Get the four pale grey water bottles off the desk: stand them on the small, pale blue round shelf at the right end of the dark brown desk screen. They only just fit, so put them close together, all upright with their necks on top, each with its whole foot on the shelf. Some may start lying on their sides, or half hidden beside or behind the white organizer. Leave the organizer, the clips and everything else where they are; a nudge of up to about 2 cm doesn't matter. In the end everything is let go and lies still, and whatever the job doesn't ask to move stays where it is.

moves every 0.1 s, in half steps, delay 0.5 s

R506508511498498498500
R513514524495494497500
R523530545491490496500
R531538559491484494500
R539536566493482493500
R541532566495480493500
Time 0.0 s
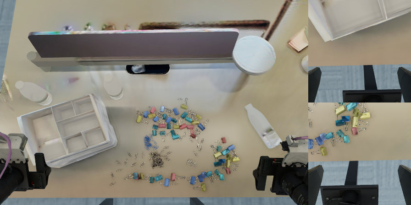C576 R586672237502588548600499498087 L409673240502587549600499498087

R539532568499478492500
R539534568499478492500
R530522551499482494500
R532526553501482494500
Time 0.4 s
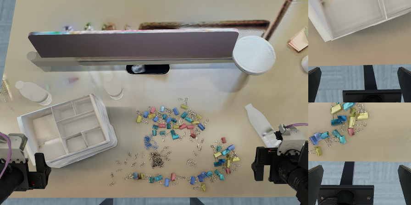C576 R589679243501592540600498502087 L409673240502587549600499498087

R535528559501480494500
R540538564499480494500
R534532551499482496500
R534536551499482496500
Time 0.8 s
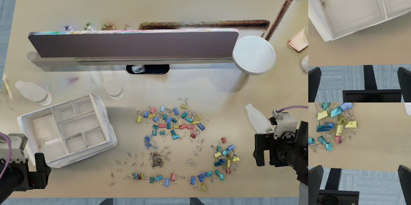C576 R594687252500594534599496510087 L409673240502587549600499498087

R537534554501482494500
R540544564501480494500
R533538549501484494500
R535540546501482494500
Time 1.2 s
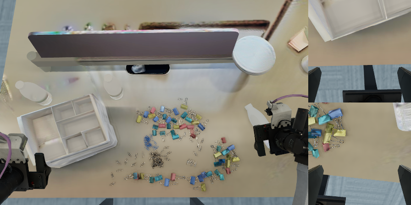C576 R599694260500595530598495518087 L409673240502587549600499498087

R540540550501482494500
R545550557500480492500
R539544546501484494500
R536542538499484494500
